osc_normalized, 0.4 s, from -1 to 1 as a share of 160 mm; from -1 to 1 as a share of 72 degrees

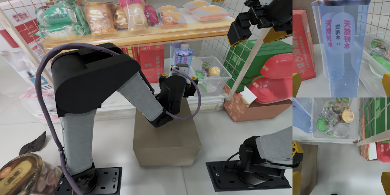R 281 -292 313, 45 1 -89, 2 -100 0, 94. L 341 -104 157, 94 -33 -4, -33 -94 -2, 94. Camera -94 20 481, 71 5 -70, -3 -100 -9

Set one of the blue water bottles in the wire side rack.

[0.000, 0.000, 0.000, 0.000, 0.000, 0.000, -1.00, 0.001, 0.002, 0.005, 0.000, 0.000, 0.000, -1.00]
